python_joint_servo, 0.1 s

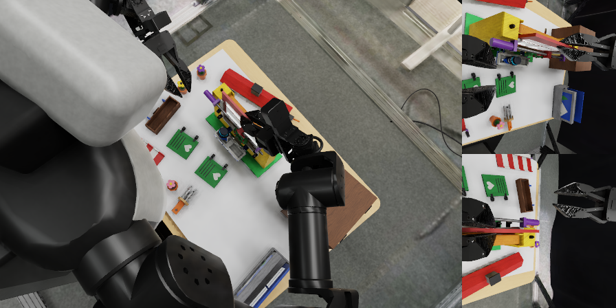R joints -30 -45 55 -108 -18 23 47, 355 1 242, -3 77 -63, 100 4 1, 6. L joints 3 73 -32 -112 32 4 -49, 269 167 242, -5 -80 -60, -99 -5 15, 23. Camera 117 -236 1142, 15 19 -97, 78 -62 0
right.servo_j([-0.523, -0.787, 0.967, -1.882, -0.320, 0.394, 0.822])
right.gripper.move(0.006)
left.servo_j([0.054, 1.275, -0.560, -1.961, 0.554, 0.072, -0.858])
left.gripper.move(0.023)

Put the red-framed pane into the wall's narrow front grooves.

right.servo_j([-0.521, -0.777, 0.976, -1.857, -0.309, 0.379, 0.824])
right.gripper.move(0.000)
